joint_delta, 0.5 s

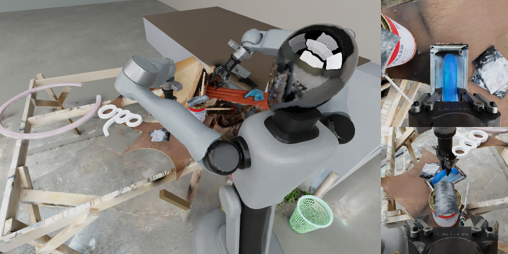R joints -113 -60 84 77 80 -21 -61, 541 9 232, 0 63 -78, 100 -1 0, 83. L joints 112 54 -67 -81 -23 -29 65, 534 268 79, 1 0 -100, -54 84 -1, 29. Camera -288 380 785, 68 -20 -70, -27 -96 0

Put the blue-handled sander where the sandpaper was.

R500500500500500500500501 L524501503497520510475471
